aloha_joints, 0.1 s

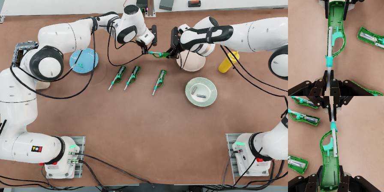R joints 10 39 24 -107 33 158 -87, 574 -105 81, 5 53 -85, 99 -10 0, 37. L joints -6 57 -43 -78 33 127 38, 589 38 93, 0 -20 -98, -100 0 0, 9. Camera -40 44 1050, 33 1 -95, -2 -100 -2
[-0.111, 1.001, -0.745, -1.354, 0.570, 2.221, 0.656, 0.10, 0.182, 0.674, 0.412, -1.867, 0.570, 2.759, -1.513, 0.42]

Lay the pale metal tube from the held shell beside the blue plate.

[-0.111, 1.001, -0.745, -1.354, 0.569, 2.220, 0.658, 0.00, 0.182, 0.674, 0.412, -1.867, 0.570, 2.759, -1.513, 0.01]
